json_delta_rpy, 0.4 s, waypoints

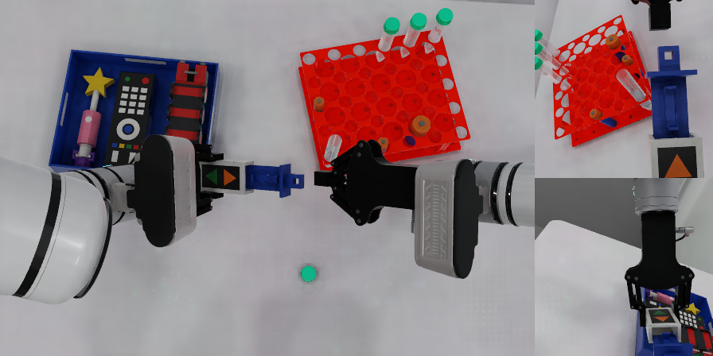R 375 -32 201, 25 76 -60, 93 -1 37, 0. L 394 97 144, 34 -50 -80, -92 1 -40, 38. Camera 172 31 932, 27 0 -96, 0 -100 0

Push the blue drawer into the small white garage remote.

{"right": {"position": {"x": -0.8, "y": 4.7, "z": -0.7}, "rotation": {"roll": -0.6, "pitch": -0.7, "yaw": 1.3}}, "left": {"position": {"x": 1.1, "y": -1.0, "z": 4.0}, "rotation": {"roll": -0.3, "pitch": 0.1, "yaw": 0.5}, "grip": 0.00}}
